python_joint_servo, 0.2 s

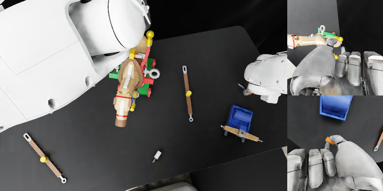R joints 116 -17 -95 77 4 -6 -27, 431 -418 50, -34 1 -94, -45 88 17, 12, tips -36 -91 190, -35 -109 191, -18 -80 94, 2 -81 88, 23 -81 82. L joints 129 -16 -34 80 -114 20 6, 590 23 340, 53 36 -76, 58 -82 1, 31, tips -41 80 195, -40 119 195, -17 77 97, 3 78 91, 24 78 85. Camera 265 36 727, 33 -7 -94, -21 -98 0
right.servo_j([2.029, -0.297, -1.659, 1.344, 0.078, -0.108, -0.476])
right.gripper.move(0.012)
right.move_thumb(-0.036, -0.091, 0.190)
right.move_index(-0.035, -0.109, 0.191)
right.move_middle(-0.018, -0.080, 0.094)
right.move_ring(0.002, -0.081, 0.088)
right.move_little(0.023, -0.081, 0.082)
left.servo_j([2.247, -0.275, -0.591, 1.401, -1.988, 0.347, 0.106])
left.gripper.move(0.031)
left.move_thumb(-0.041, 0.080, 0.195)
left.move_index(-0.040, 0.119, 0.195)
left.move_middle(-0.017, 0.077, 0.097)
left.move_ring(0.003, 0.078, 0.091)
left.move_little(0.024, 0.078, 0.085)

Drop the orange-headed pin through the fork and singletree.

right.servo_j([2.043, -0.280, -1.676, 1.354, 0.093, -0.107, -0.465])
right.gripper.move(0.000)
left.gripper.move(0.033)
left.move_index(-0.040, 0.118, 0.195)
